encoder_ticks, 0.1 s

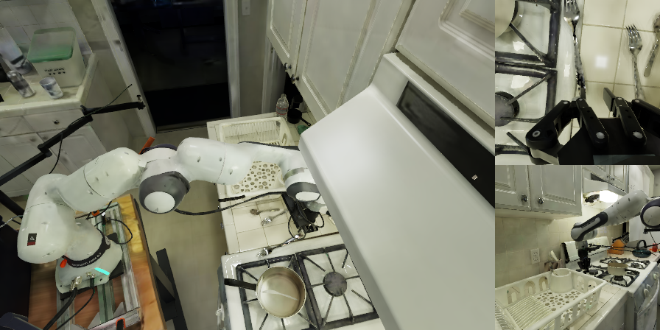R joints -9 61 -16 -54 13 105 -13, 703 -224 62, -18 3 -98, 14 99 1, 31. Camera 328 -537 966, 28 57 -77, 90 -44 0
1950,2743,1862,1435,2192,3237,1896,31

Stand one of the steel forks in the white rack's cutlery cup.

1973,2717,1846,1381,2154,3278,1842,32
